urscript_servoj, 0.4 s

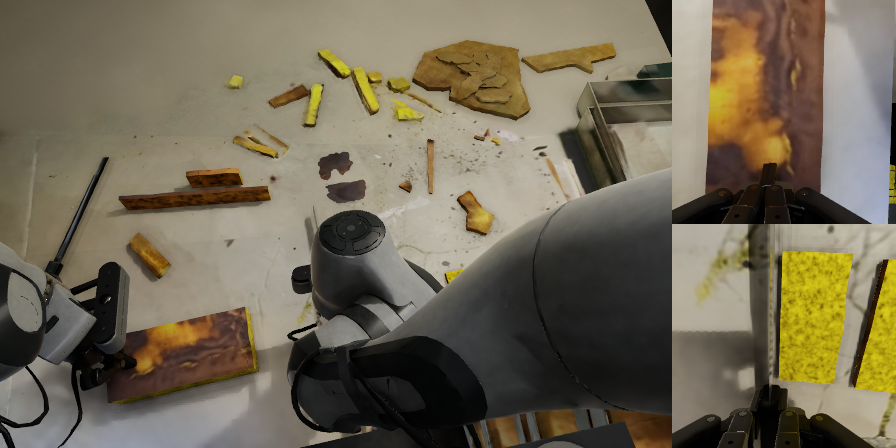R joints 27 9 19 -152 20 152 24, 251 -10 24, -21 6 -98, 4 -100 -7, 17. L joints 20 -3 -11 -159 -14 141 106, 310 325 57, -23 -19 -95, -97 -6 24, 0. Camera 147 21 772, 43 -8 -90, -19 -98 0
servoj([0.4655, 0.1569, 0.3262, -2.6529, 0.3450, 2.6572, 0.4216]) # right
rq_move(206) # right
servoj([0.3433, -0.0567, -0.1965, -2.7800, -0.2513, 2.4565, 1.8502]) # left
rq_move(254) # left

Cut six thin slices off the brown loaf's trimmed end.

servoj([0.4655, 0.1615, 0.3261, -2.6432, 0.3475, 2.6486, 0.4217]) # right
rq_move(254) # right
servoj([0.3368, 0.0038, -0.1992, -2.7478, -0.2866, 2.4759, 1.8691]) # left
